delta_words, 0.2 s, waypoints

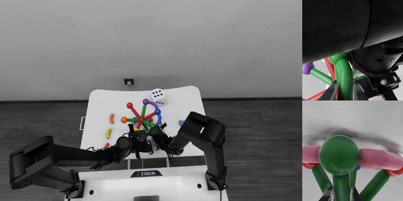R -29 866 382, -46 58 67, -78 9 -62, 17. L -34 771 314, 58 43 69, 16 77 -61, 16. Camera 925, 0 84 54, 100 1 0

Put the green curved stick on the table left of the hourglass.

R right 0 tipaway 0 close 17 L up 20 near 5 tipaway 0 close 16
